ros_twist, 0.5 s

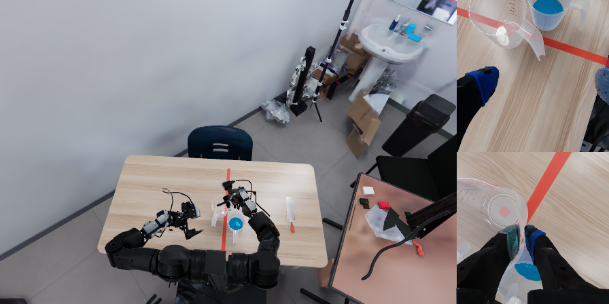R 355 -10 117, 15 27 -95, 51 -84 -16, 4. L 225 115 200, 23 -67 -71, -95 -33 0, 90. Camera -118 -34 1354, 54 3 -84, 6 -100 1

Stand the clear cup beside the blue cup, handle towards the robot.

right_twist: {linear: {x: -0.081, y: 0.066, z: -0.018}, angular: {x: 0.00, y: 0.00, z: 0.41}}
right_gripper: {position: 0.000}
left_twist: {linear: {x: 0.000, y: 0.000, z: 0.000}, angular: {x: 0.00, y: 0.00, z: 0.00}}
left_gripper: {position: 0.090}
